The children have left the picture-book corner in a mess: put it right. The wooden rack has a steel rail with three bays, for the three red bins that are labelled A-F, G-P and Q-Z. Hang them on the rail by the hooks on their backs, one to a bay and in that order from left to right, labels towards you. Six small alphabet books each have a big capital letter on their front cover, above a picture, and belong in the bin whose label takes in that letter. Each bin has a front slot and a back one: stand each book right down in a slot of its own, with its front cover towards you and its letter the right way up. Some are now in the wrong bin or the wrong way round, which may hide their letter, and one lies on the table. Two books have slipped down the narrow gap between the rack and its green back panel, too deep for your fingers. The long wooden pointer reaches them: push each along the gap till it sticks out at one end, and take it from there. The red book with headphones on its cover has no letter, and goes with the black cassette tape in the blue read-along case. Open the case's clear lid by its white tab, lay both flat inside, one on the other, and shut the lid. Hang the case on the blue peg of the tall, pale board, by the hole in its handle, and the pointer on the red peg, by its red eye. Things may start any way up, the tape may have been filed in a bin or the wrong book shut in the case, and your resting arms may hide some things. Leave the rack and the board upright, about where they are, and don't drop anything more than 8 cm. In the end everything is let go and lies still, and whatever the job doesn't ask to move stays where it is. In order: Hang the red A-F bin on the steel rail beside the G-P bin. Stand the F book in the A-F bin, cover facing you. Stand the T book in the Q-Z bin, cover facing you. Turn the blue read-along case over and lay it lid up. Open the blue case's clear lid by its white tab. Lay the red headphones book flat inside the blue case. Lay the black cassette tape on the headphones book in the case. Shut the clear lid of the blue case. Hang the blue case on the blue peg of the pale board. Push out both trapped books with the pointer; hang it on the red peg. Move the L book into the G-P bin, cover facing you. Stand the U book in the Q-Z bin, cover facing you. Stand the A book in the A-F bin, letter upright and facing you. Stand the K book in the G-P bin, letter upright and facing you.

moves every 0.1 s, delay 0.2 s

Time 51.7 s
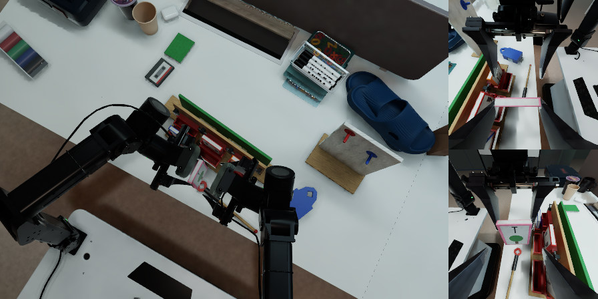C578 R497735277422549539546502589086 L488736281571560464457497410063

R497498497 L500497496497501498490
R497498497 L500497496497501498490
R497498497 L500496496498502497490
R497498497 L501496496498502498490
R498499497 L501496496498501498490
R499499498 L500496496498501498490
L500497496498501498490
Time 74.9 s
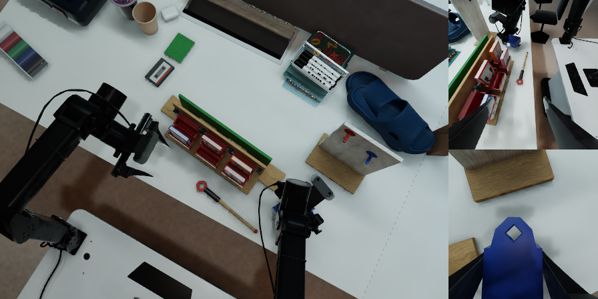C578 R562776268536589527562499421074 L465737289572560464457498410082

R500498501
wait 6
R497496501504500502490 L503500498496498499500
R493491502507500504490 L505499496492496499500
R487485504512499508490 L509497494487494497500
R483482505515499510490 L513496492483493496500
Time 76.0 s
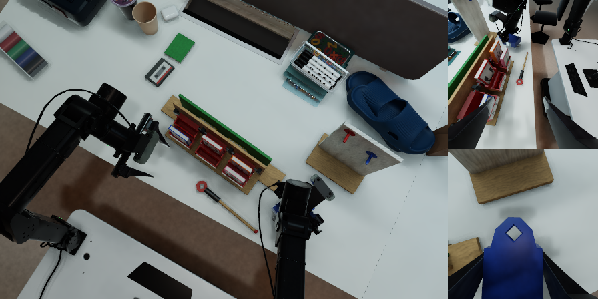C578 R561774268535588532561504421074 L465737288573558464459494409082

R481480506517499512490 L515496491481492496505
R480478507518500512490 L516496490481491496505
R480478507518500512490 L516495491480491496500
R480477508519499512490 L516494492480491496500
R479477508519499512490 L516494492480490496500
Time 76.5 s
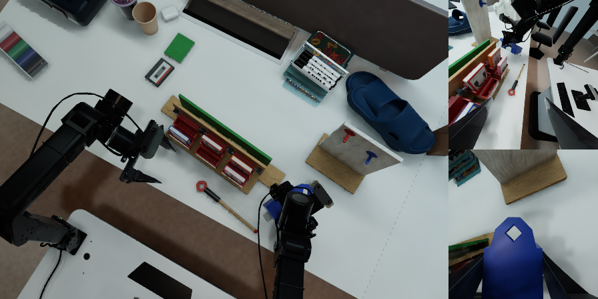C578 R553763270521582554558534426074 L471736284580543459469471409087

R479476508519499512490 L517494492480490496500
R479475509519499513490 L517493493481491496500
R479474509519499513490 L517493494481491496500
R479474509519499512490 L517493494480491496500
R479473509520498512490 L517492494480490495500
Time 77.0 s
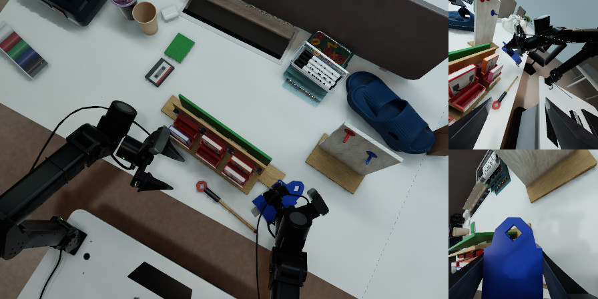C578 R545754272508568573551560438074 L477736280587528460479448417087

R479472509520498512490 L517492495481490495500
R479471509520499512490 L518491496482490495500
R479471508520499512490 L518491498482489496500
R480471508520499512490 L517490497481489496500
R480471508520499512490 L517491497481488495500
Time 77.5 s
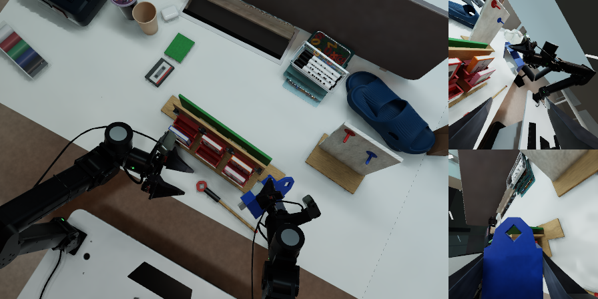C578 R535741275497543590536585461074 L485735275594510466486423437087

R480470507521499512490 L517492497481488495500
R483473506519499510490 L517492498481488495500
R487475505516500508490 L516492498481488495500
R492481504512500506490 L515492498481488494500
R495488503509500504490 L515492498481488494500
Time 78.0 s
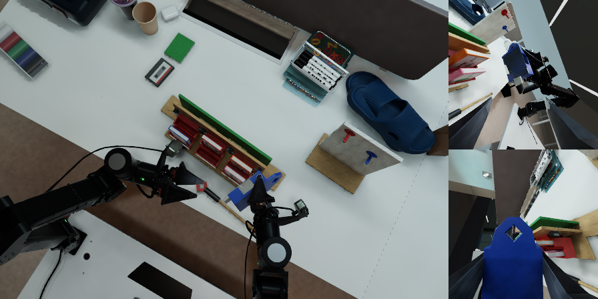C578 R526730277491517598521597485074 L492734270598498479490408461087

R498495502505500502490 L515491498480488494500
R499498501 L514491498481488495500
L508493502487491496500
L507494503489491496500
L507495502489492496500
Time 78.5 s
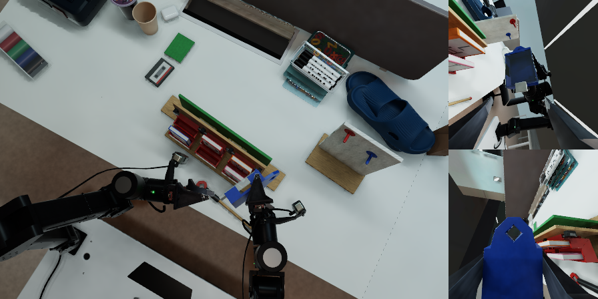C578 R525728278491510599517598491074 L498732267599490493489402486087

L508495500489492496500
L505495502492494496500
L504495502493494496500
L505494502492493496500
L505495501492493497500
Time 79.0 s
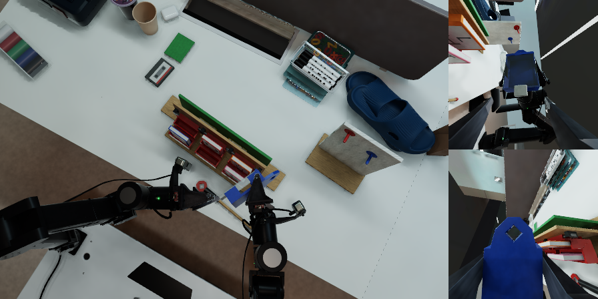C578 R525727278491509599517598492074 L501732266599487502487401500087

L504495503493494497500
L503494503494495497500
L502494503496496497500
L501495504498497497500
L500495504500497497500
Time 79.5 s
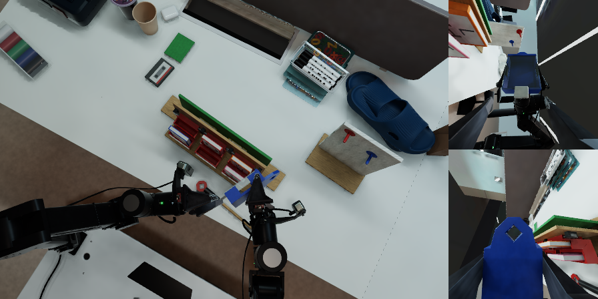C578 R525728278491509599517598492074 L503732265599487509486401509087

L500495504500497497500
L499494504500497497500
L499495504500498498500
L499495503
L499495503
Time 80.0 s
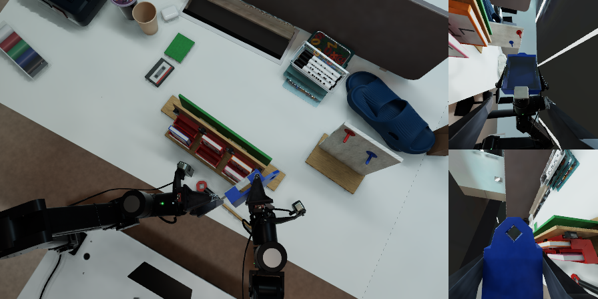C578 R525728278491509599517598492074 L503732265599486509485402509087

L500495503
L500496503
L500495503
L500495503
L500496503
L499496503
L499495503
L499496503
L500496503
L500496503
L499496503
L499496503
L500496503
L500495503
L499496502
L499496502
L500496503
L510494504
L519493505500499499500
L523493505
L522494506
L517494506500497499500
L512495506500496498500
L506496504500497498474
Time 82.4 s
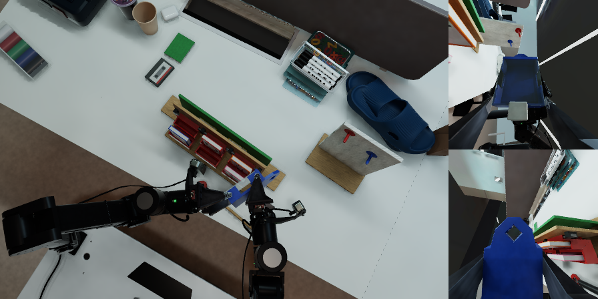C578 R525728278491509599517598492074 L512730266599487508486401510087

L502496504501497498474
L500496504501498498484
L500497503501498498488
L500497503501498498488
L500497503501498499488
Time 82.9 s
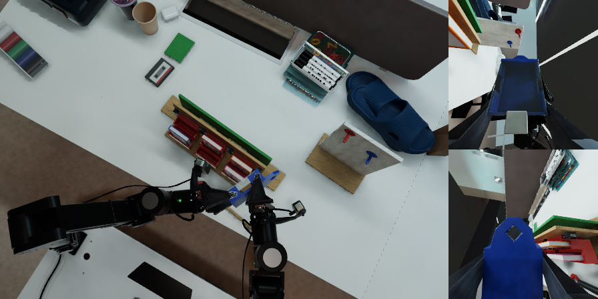C578 R525728278491509599518598492074 L514730266599486509485402510074

R499499500500500501514 L500497503
R500499500500500500514 L500498503
R500499489500500500511 L500497503
R502498477 L500494503501498497490
R506498469497500497500 L500494504501497497490
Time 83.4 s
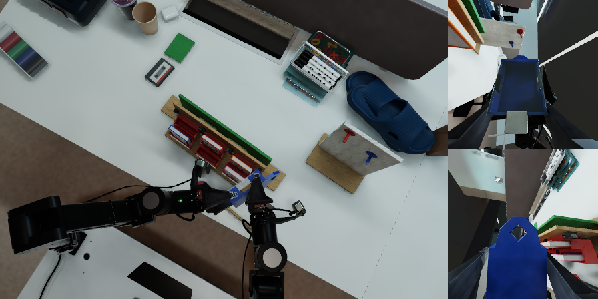C578 R525727277491509599517598493087 L514730266599488509487401510074

R509500467494499494500 L499495505501496498490
R520501473490498489500 L501499505503495501490
R529506480486498485500 L503500502507496503490
R520510489488498489500 L503496501506497502490
R520508490489498489500 L502494500509496503490
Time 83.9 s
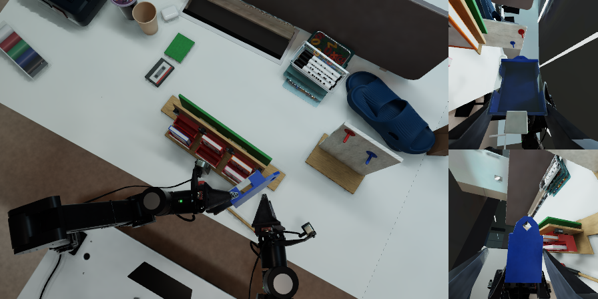C578 R532723265492513599526596489087 L514732266599490510490401508074

R527505489489497488500 L502494499512495506490
R527503490490498489500 L502494499511495506490
R525505490489497490500 L503496499512495506490
R529506489488497489500 L504497499513495508490
R528504490490498489500 L503496499512495507490
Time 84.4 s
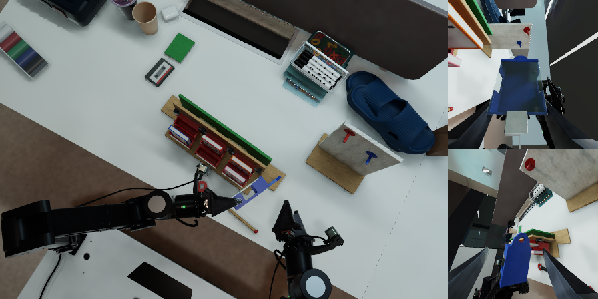C578 R545722260495529596544587477087 L515735264599503511504400495074

R527505490489497489500 L504496500513495507490
R530504489488497489500 L506499500514495508490
R526504490490498491500 L505498500512495506490
R522505490490497492500 L507500499513495508490
R522504490490497492500 L510502499515494510490
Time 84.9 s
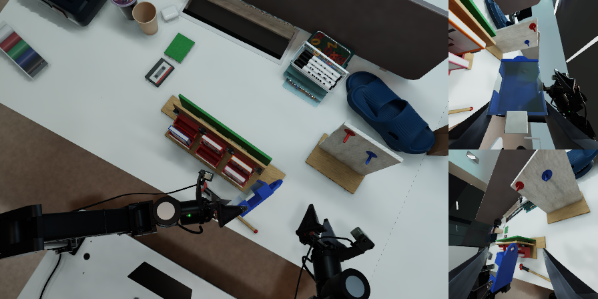C578 R562721257501541591559573466087 L517738261597517516520405478074

R518503491492498493500 L514506498517494512490
R511505493494498495500 L515512499518494513490
R503505496496498498500 L517514500518494514490
R500505497497498500500 L518513501518494513490
R497504498 L520514501518494513490
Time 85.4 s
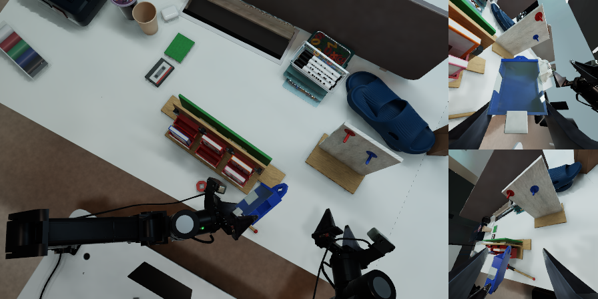C578 R570720254504548588567564462087 L523743258592532524539417461074

R497504498 L522516502518493513490
R497504498 L524518502518493513490
R497504498 L525519503518493513490
R497504498 L526519503518494513490
R497503498 L526519504517494513490
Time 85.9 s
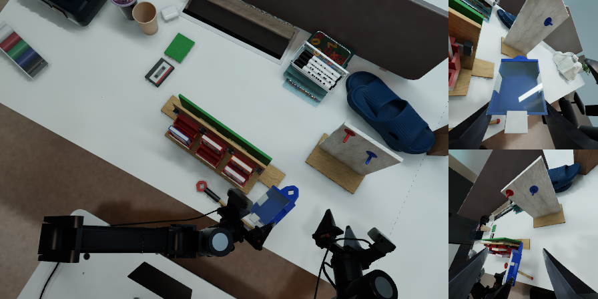C578 R570721254504549587568563462087 L534756256579546540561443445074

R497504498 L517511504512495508490
R498503499 L516511505512495508490
R499502499 L522512505514494509490
R499502499 L518511504513495507490
R499502499 L513512504512495507490
